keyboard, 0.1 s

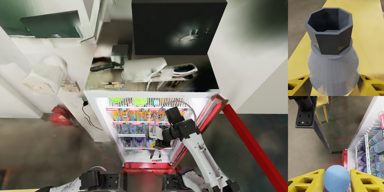R 35 760 257, -67 74 -2, -3 1 100, 29. L -755 1303 -45, -86 44 -25, -28 1 96, 52. Camera 1448, -1 82 57, 100 1 0

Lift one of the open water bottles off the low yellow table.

R> x29 L> d1 r5 x40
